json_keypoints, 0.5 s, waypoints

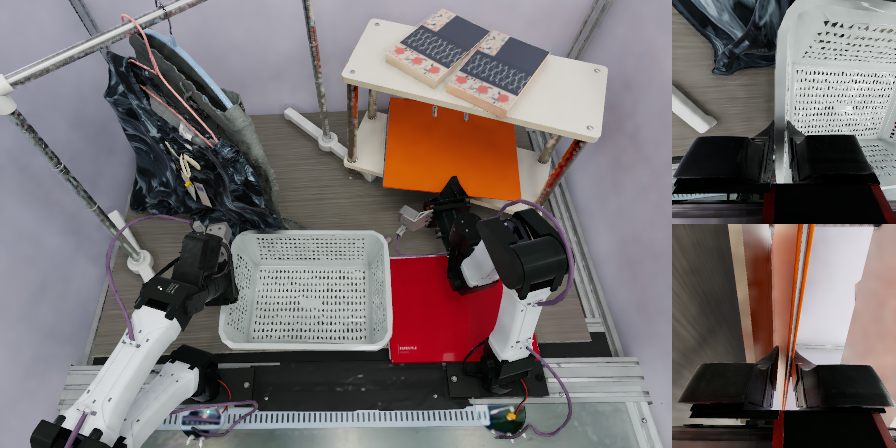R 423 -255 117, 99 14 -3, 3 0 100, 18. L 181 249 94, 55 -10 -83, -1 -99 11, 16. Camera -175 4 961, 51 2 -86, -2 -100 -3
{"right": {"points": [304.4, -272.1, 120.0, 422.7, -255.2, 98.0, 423.7, -255.3, 135.6]}, "left": {"points": [115.1, 260.5, 193.2, 181.1, 231.0, 95.7, 181.5, 266.6, 91.8]}}

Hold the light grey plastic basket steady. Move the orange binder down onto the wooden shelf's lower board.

{"right": {"points": [289.5, -279.4, 101.6, 404.7, -262.9, 62.9, 410.5, -263.1, 113.8]}, "left": {"points": [114.9, 260.7, 193.0, 180.7, 239.1, 94.5, 180.9, 258.9, 92.3]}}
